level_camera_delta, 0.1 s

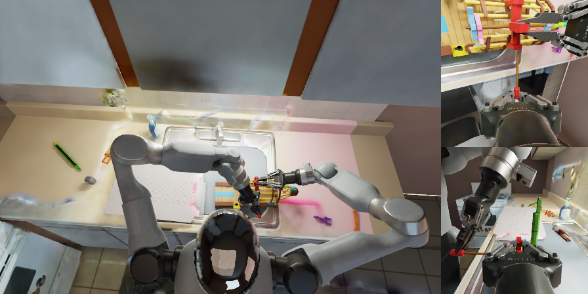R 167 1051 462, -95 30 1, 1 0 100, 11. L 170 1070 328, 46 79 -41, 86 -50 -1, 12. Camera 1228, 1 85 52, 100 -1 0

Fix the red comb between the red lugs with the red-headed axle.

R498499500500500497489 L499501506500500500488
